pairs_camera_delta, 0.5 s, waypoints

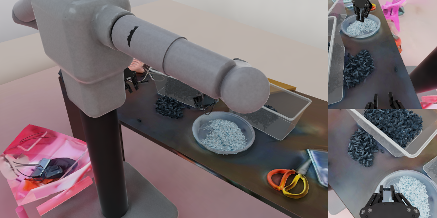R 146 -10 1098, -10 40 91, 99 -8 14, 17. L -134 -89 1242, 46 88 7, -72 42 -55, 27. Camera 767, 0 -80 -61

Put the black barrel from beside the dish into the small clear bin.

R: position x=+174 y=-88 z=+4 rotation rx=-1.0 ry=+26.0 rz=+18.4 grip=-7 | L: position x=+0 y=+0 z=+0 grip=+1
